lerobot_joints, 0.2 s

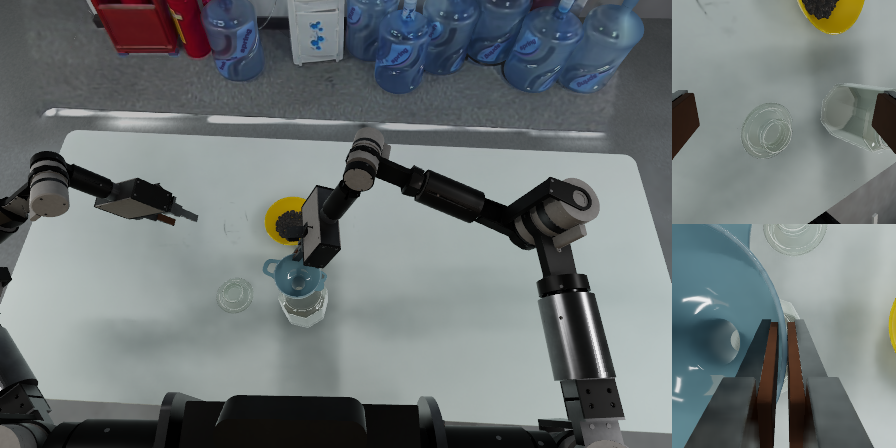R joints 4 93 14 -70 104 83 -19, 402 39 244, -14 42 -90, 99 9 -12, 4. L joints -2 47 -21 -101 -110 80 -54, 489 314 237, 6 -56 -83, -14 -83 55, 74. Camera 30 -46 1162, 44 0 -90, 2 -100 1
{"right_j1.pos": 4.1, "right_j2.pos": 93.2, "right_j3.pos": 14.4, "right_j4.pos": -70.2, "right_j5.pos": 104.1, "right_j6.pos": 82.7, "right_j7.pos": -18.6, "right_grip.pos": 5, "left_j1.pos": -1.9, "left_j2.pos": 46.7, "left_j3.pos": -21.0, "left_j4.pos": -101.2, "left_j5.pos": -109.6, "left_j6.pos": 80.0, "left_j7.pos": -53.9, "left_grip.pos": 100}

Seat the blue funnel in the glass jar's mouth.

{"right_j1.pos": 3.0, "right_j2.pos": 93.1, "right_j3.pos": 12.8, "right_j4.pos": -71.3, "right_j5.pos": 102.6, "right_j6.pos": 81.3, "right_j7.pos": -17.2, "right_grip.pos": 0, "left_j1.pos": -1.9, "left_j2.pos": 46.7, "left_j3.pos": -21.0, "left_j4.pos": -101.2, "left_j5.pos": -109.6, "left_j6.pos": 80.0, "left_j7.pos": -53.9, "left_grip.pos": 100}
